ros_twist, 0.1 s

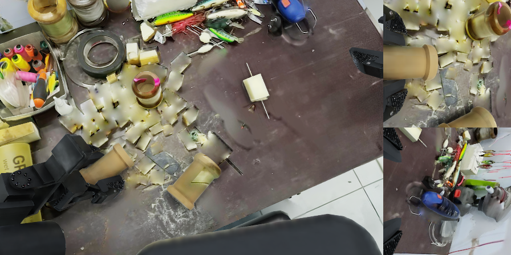R 383 -440 153, 76 30 -57, 39 -92 5, 82. L 353 125 18, 16 -55 -82, -96 -29 0, 50. Camera 155 17 784, 27 -11 -96, -38 -92 0

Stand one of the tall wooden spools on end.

right_twist: {linear: {x: 0.000, y: 0.000, z: 0.000}, angular: {x: 0.00, y: 0.00, z: 0.00}}
right_gripper: {position: 0.082}
left_twist: {linear: {x: 0.016, y: -0.004, z: 0.020}, angular: {x: 0.01, y: -0.04, z: -0.03}}
left_gripper: {position: 0.008}
